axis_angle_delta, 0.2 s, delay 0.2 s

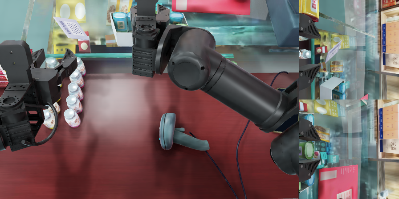R 654 -20 228, 82 -1 -58, -2 -100 -1, 39. L 518 209 230, 82 0 -57, 0 -100 0, 56. Camera 149 2 868, 37 -3 -93, -1 -100 2

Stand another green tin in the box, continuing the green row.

right position: 0.0 -0.3 -2.2; rotation: -0.03 0.68 -0.74 0.2; gripper: 2.9
left position: 0.0 0.0 0.0; gripper: 5.6
